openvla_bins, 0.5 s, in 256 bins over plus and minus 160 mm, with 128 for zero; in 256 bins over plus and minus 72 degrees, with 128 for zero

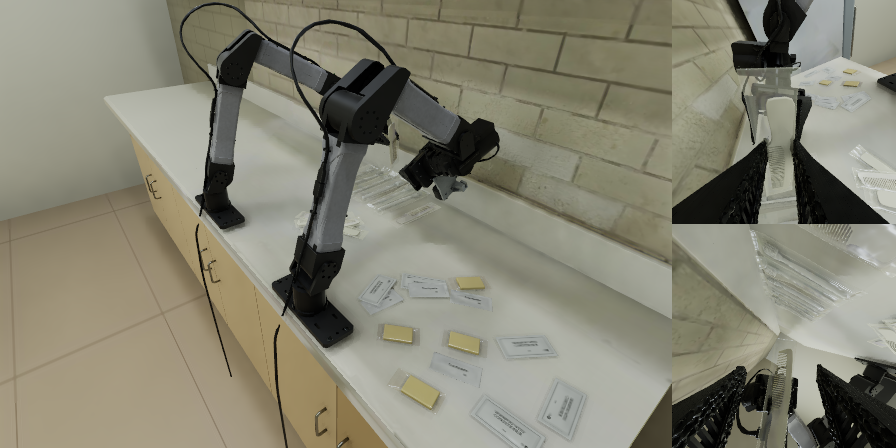R 195 -152 945, -33 -14 93, -69 71 -14, 76. L 137 -215 940, 58 66 -48, -80 57 -19, 28. Camera 562, 0 -83 -56

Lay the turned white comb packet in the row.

128 128 128 128 128 128 204 128 128 128 128 128 128 59
